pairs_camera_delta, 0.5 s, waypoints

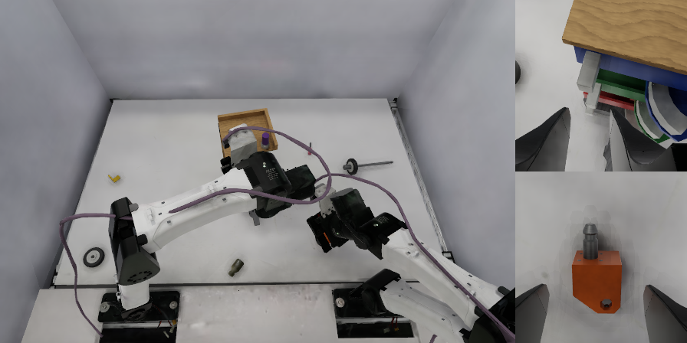R 196 180 838, -30 10 95, 82 -48 31, 61. L -49 7 703, -40 -44 81, 89 -39 23, 27. Camera 852, 1 -53 -85

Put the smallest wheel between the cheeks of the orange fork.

R: position x=-6 y=+10 z=+20 rotation rx=-0.9 ry=-0.7 rz=+0.1 grip=+1 | L: position x=-2 y=+0 z=+0 rotation rx=-0.2 ry=-0.2 rz=-0.2 grip=+1
